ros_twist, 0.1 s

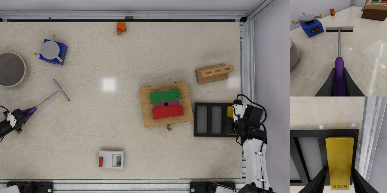R 297 -485 30, 15 -1 -99, -3 -100 0, 57. L 340 395 45, 55 -69 -47, -79 -61 -1, 20. Camera 355 -94 1230, 5 -1 -100, 0 -100 1

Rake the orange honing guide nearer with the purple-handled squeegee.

right_twist: {linear: {x: 0.032, y: 0.044, z: 0.112}, angular: {x: -0.06, y: -0.05, z: 0.29}}
right_gripper: {position: 0.058}
left_twist: {linear: {x: 0.050, y: -0.088, z: 0.133}, angular: {x: -0.02, y: -0.04, z: 0.09}}
left_gripper: {position: 0.000}
